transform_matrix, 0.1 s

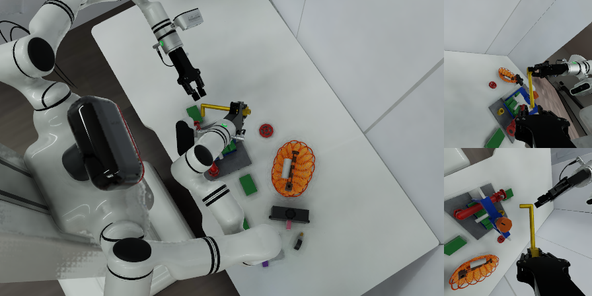R 390 22 228, 61 36 -71, 36 67 65, 21. L 316 141 191, 2 -91 -40, -68 -31 66, 29. Camera 144 -314 1347, 13 24 -96, 87 -49 -1
right matrix: -0.709 0.362 0.606 0.390 0.649 0.671 0.358 0.022 -0.276 0.647 -0.710 0.228; gripper: 0.021
left matrix: 0.733 -0.680 0.023 0.316 -0.259 -0.310 -0.915 0.141 0.629 0.664 -0.403 0.191; gripper: 0.029

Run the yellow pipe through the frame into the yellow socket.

right matrix: -0.702 0.365 0.612 0.391 0.657 0.663 0.358 0.022 -0.275 0.653 -0.705 0.224; gripper: 0.000
left matrix: 0.742 -0.670 0.011 0.315 -0.261 -0.303 -0.917 0.139 0.617 0.677 -0.400 0.193; gripper: 0.028
